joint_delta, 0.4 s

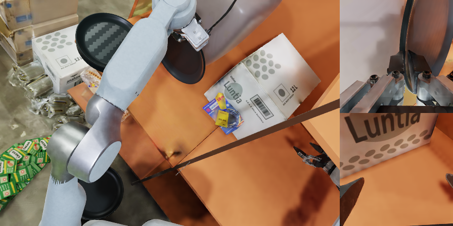R joints -72 -35 30 49 88 -25 -74, 537 -590 822, 72 35 -59, 46 -89 3, 101. L joints 96 84 -60 -34 -77 -19 73, 679 46 959, 58 -42 -70, -59 39 -71, 7. Camera 66 244 1525, 46 -28 -84, 19 -90 40

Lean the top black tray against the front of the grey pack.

L510511501517505497501493
